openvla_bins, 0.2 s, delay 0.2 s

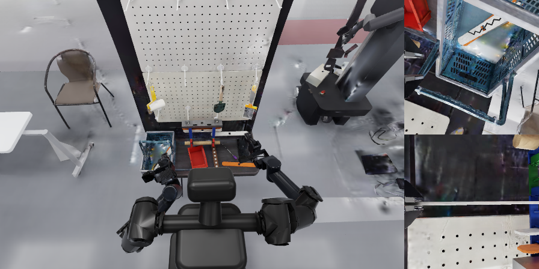R 287 6 1340, -37 -76 54, -1 -57 -82, 5. L -209 129 1223, -14 -34 93, -40 -84 -37, 21. Camera 1342, -1 -57 -82

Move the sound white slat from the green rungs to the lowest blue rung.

110 128 128 128 128 128 0 128 128 128 128 128 128 52
